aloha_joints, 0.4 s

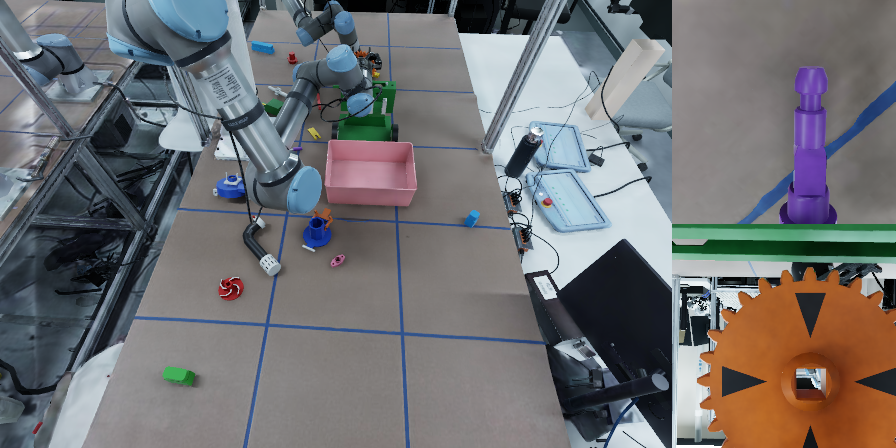R joints 37 -49 106 -187 245 26, 443 58 368, 0 100 -1, -100 0 -1, 53. L joints -34 -98 -108 -98 -94 73, 448 410 52, 26 25 -93, -69 72 0, 14. Camera 420 -1132 1012, -3 57 -82, 100 5 0
[-0.591, -1.713, -1.885, -1.704, -1.635, 1.267, 0.16, 0.644, -0.863, 1.848, -3.264, 4.277, 0.445, 0.61]

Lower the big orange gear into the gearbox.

[-0.591, -1.713, -1.885, -1.704, -1.635, 1.267, 0.00, 0.632, -0.848, 1.841, -3.292, 4.297, 0.447, 0.14]
